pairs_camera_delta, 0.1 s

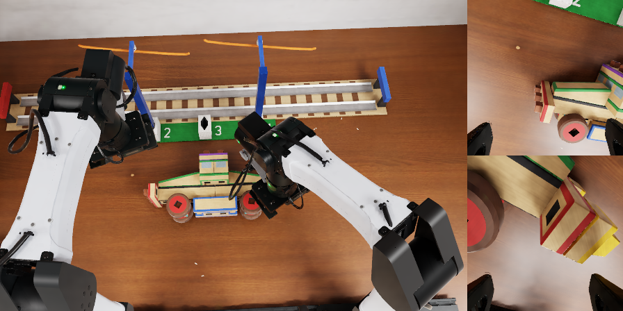R 103 94 815, 12 46 88, 82 -54 17, 68. L -202 -11 753, 3 26 96, 94 -32 6, 79. Camera 899, 0 -37 -93

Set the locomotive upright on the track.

R: position x=+18 y=-23 z=+2 rotation rx=+5.9 ry=+2.0 rz=+5.0 grip=+1 | L: position x=+38 y=-12 z=+2 rotation rx=-1.0 ry=+2.4 rz=+3.2 grip=+1
